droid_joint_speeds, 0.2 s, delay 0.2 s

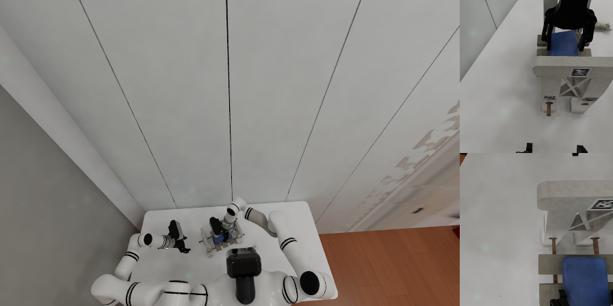R joints 89 113 -132 -37 85 70 -58, 341 84 116, -5 24 -97, 95 32 3, 61. L joints -11 -59 113 93 -102 -59 65, 297 288 146, 20 -36 -91, -94 -33 -8, 61. Camera -101 45 1355, 66 -3 -75, -8 -100 -2

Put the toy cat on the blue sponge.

[-0.02, -0.31, -0.02, -0.64, -0.03, 0.19, 0.64, 0.00, 0.00, 0.00, 0.00, 0.00, 0.00, 0.00, 0.00, 0.01]
